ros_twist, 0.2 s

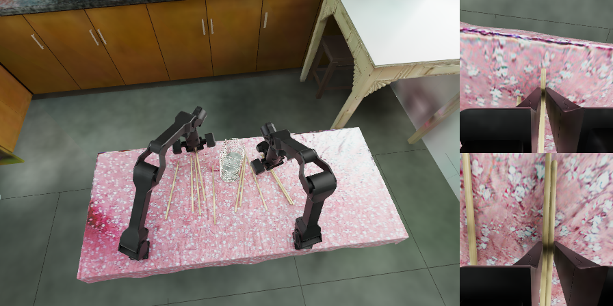R 315 -230 18, 0 0 -100, 38 -92 0, 9. L 416 103 18, 0 -1 -100, 17 -98 1, 3. Camera -123 -29 989, 47 -2 -88, -6 -100 -1

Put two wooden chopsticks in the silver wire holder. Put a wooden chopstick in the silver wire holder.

right_twist: {linear: {x: 0.004, y: 0.009, z: 0.153}, angular: {x: 0.08, y: -0.30, z: 0.02}}
right_gripper: {position: 0.000}
left_twist: {linear: {x: -0.037, y: 0.012, z: 0.196}, angular: {x: -0.14, y: -0.28, z: -0.04}}
left_gripper: {position: 0.000}
